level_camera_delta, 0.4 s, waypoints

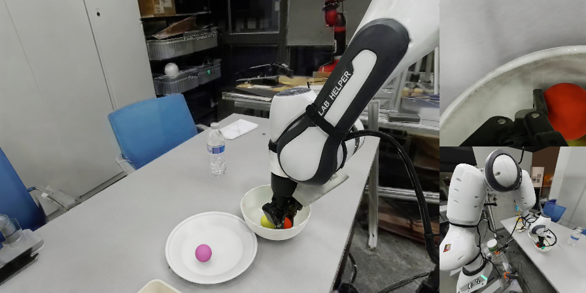R 132 485 505, 0 100 -1, -81 -1 -58, 33. Camera 519, -3 45 89, 100 7 0

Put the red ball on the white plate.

R492385500500499500485
